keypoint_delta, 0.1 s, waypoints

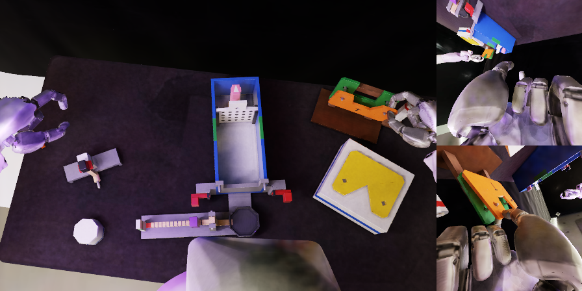R 408 867 350, -65 63 43, -41 18 -89, 4, tips -51 -89 190, -45 -98 190, -28 -77 100, -9 -79 93, 10 -87 83. L -323 760 293, 54 79 30, -14 -26 95, 27, tips -49 78 196, -47 112 196, -23 75 103, -3 77 97, 16 85 87. Camera 1045, 0 96 29, 100 0 0

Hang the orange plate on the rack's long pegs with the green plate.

R501500503499501496502499504t500500500i500500500 L500500501499499502501501494t500500500i500500500r500500500
